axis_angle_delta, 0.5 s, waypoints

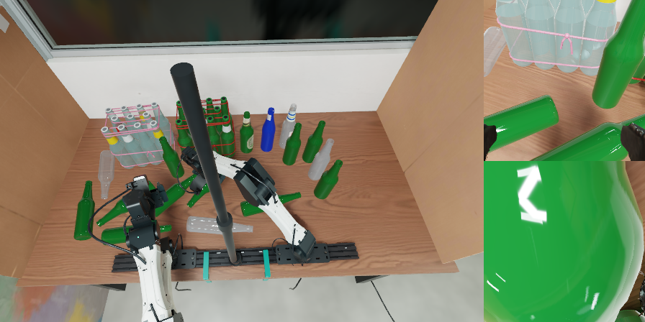R 349 107 39, 25 -2 -97, 59 80 14, 91. L 215 319 212, 86 28 -43, 30 -95 -1, 90. Camera -200 -23 1008, 55 -1 -84, -4 -100 -1

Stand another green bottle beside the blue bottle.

right position: -0.3 -0.4 -0.5; rotation: -0.93 0.35 -0.08 1.0; gripper: 9.1
left rotation: -0.34 0.86 0.38 0.1; gripper: 9.1
